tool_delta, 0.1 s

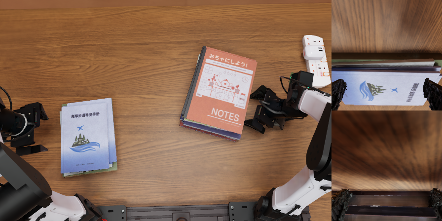R 276 881 303, -56 80 23, -35 3 -94, 89. L -357 796 199, 24 97 3, -13 0 99, 89. Camera 897, 0 95 32, 100 0 0

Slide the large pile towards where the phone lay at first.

R469502504502494505501 L500500500500500500501
